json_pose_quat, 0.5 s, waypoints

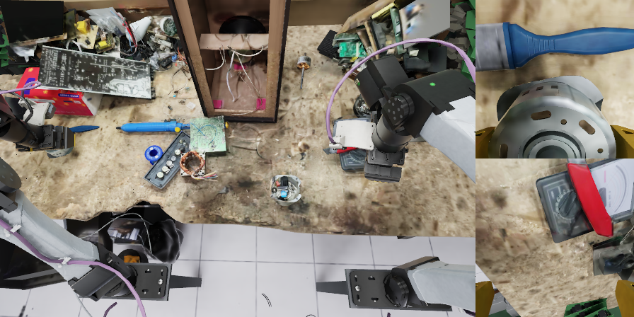R 266 -260 171, 18 -21 -96, 96 -17 21, 86. L 352 569 48, 27 3 -96, 9 -100 -1, 73. Camera 0 -6 726, 41 7 -91, 3 -100 -7
{"right": {"position": [0.266, -0.260, 0.171], "rotation": [0.138, 0.764, 0.630, 0.001], "gripper": 0.086}, "left": {"position": [0.352, 0.569, 0.048], "rotation": [0.009, -0.989, -0.046, -0.137], "gripper": 0.073}}

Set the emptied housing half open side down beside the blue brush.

{"right": {"gripper": 0.085}, "left": {"position": [0.344, 0.570, 0.019], "rotation": [0.010, -0.991, -0.064, -0.114], "gripper": 0.033}}
